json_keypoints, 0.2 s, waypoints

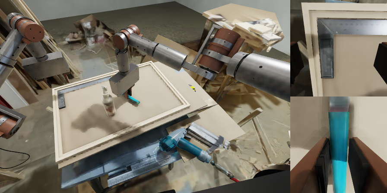R 633 -12 111, 1 0 -100, 67 -74 1, 17. L 719 310 174, 11 4 -99, 27 -96 -1, 71. Base. Head -11 49. Camera 154 -13 632, 65 -12 -75, -18 -98 0
{"right": {"points": [632.1, -11.5, 230.9, 620.6, 2.2, 110.8, 645.7, -25.3, 111.1]}, "left": {"points": [705.8, 305.0, 293.5, 731.5, 266.0, 173.9, 706.8, 353.9, 174.8]}, "base": [0.0, 0.0, 0.000], "head": [-0.188, 0.850]}

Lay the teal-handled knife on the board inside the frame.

{"right": {"points": [632.5, -11.2, 226.1, 624.3, -1.6, 106.1, 642.2, -21.2, 106.2]}, "left": {"points": [705.8, 304.9, 293.7, 731.8, 265.6, 174.2, 706.9, 354.1, 175.1]}}
